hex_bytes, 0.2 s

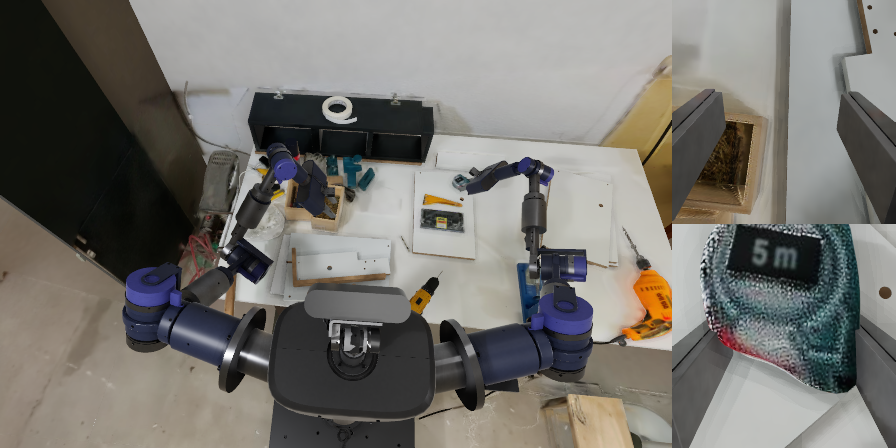R 527 1277 904, -33 87 36, 73 0 68, 47. L -12 1097 683, 50 87 -4, -7 -1 -100, 50. Camera 1314, 0 87 49, 100 0 0

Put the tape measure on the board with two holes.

7D77F98288067F27EE39280080080080080080071D
